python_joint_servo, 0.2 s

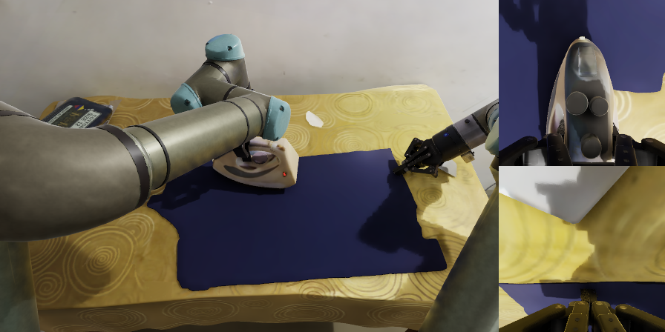R joints 60 -53 92 -100 -54 -133, 613 -323 17, -6 70 -71, -100 -8 0, 2. L joints 61 -62 89 -120 -95 71, 627 86 94, 0 -9 -100, 99 -16 1, 44. Camera 15 10 775, 63 8 -77, 4 -100 -7
right.servo_j([1.049, -0.922, 1.601, -1.744, -0.944, -2.325])
right.gripper.move(0.002)
left.servo_j([1.067, -1.079, 1.562, -2.092, -1.658, 1.236])
left.gripper.move(0.044)

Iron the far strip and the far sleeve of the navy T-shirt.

right.servo_j([1.051, -0.919, 1.603, -1.745, -0.946, -2.325])
right.gripper.move(0.001)
left.servo_j([1.091, -1.091, 1.584, -2.091, -1.656, 1.260])
left.gripper.move(0.004)
